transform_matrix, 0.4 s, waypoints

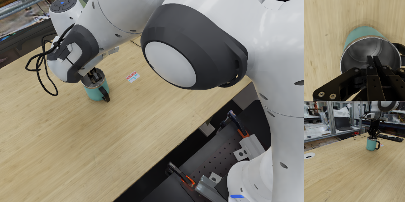R 615 154 104, -1 0 -100, -100 1 1, 5. Camera 117 286 842, 35 -29 -89, -64 -77 0
matrix: -0.007 -1.000 -0.006 0.615 -1.000 0.007 0.000 0.154 0.000 0.006 -1.000 0.104; gripper: 0.005

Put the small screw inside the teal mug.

matrix: 0.005 -1.000 0.002 0.621 -1.000 -0.005 -0.002 0.156 0.002 -0.002 -1.000 0.086; gripper: 0.000
